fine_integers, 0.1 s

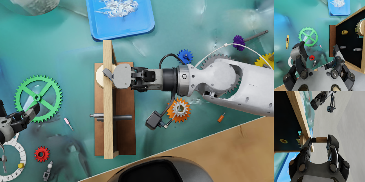R 392 9 272, 29 96 1, 0 -1 100, 50. L 402 263 231, 55 -35 -76, -26 -93 25, 85. Camera 233 5 946, 17 -5 -98, -30 -96 0
39170,927,27214,3150,20565,20714,5022,40225,26284,23115,26639,-2392,8840,8541

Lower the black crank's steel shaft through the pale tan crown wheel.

39082,928,26849,3054,20526,20692,991,40226,26287,23116,26631,-2402,8840,8581
